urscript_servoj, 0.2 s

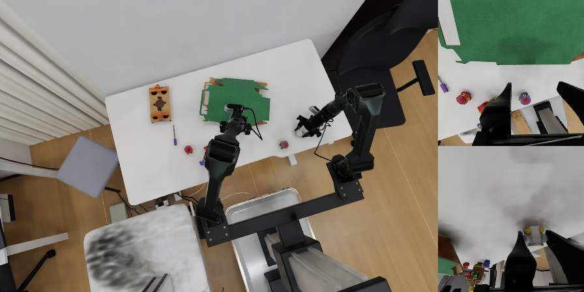R joints -6 132 -42 64 24 -13, 235 -256 29, -8 34 -94, -84 -53 -12, 45. L joints -35 121 -68 9 32 -21, 323 86 124, 10 -4 -99, -37 -93 0, 86. Camera 42 257 1255, 20 -6 -98, -29 -96 0
servoj([-0.1019, 2.3013, -0.7247, 1.1190, 0.4249, -0.2333]) # right
rq_move(139) # right
servoj([-0.6108, 2.1188, -1.1856, 0.1606, 0.5595, -0.3656]) # left
rq_move(34) # left

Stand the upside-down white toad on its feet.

servoj([-0.0357, 2.2593, -0.7191, 1.0024, 0.3521, -0.2565]) # right
rq_move(157) # right
rq_move(36) # left
